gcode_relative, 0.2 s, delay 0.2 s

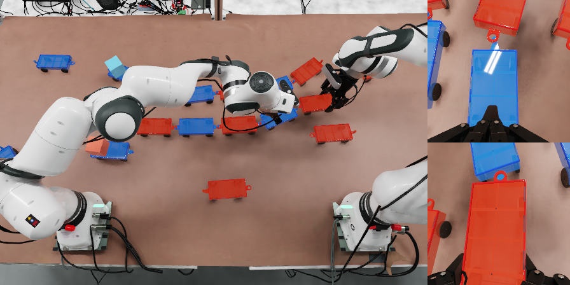R 448 -449 40, -29 32 -90, 95 23 -23, 72. L 385 -226 59, 14 -32 -94, -91 -40 1, 0. Camera -93 17 1041, 34 1 -94, 0 -100 -1

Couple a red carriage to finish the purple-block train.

T1 G91 G1 X0.0 Y0.0 Z-0.8 A0.0 B0.0 C0.0 S32.0
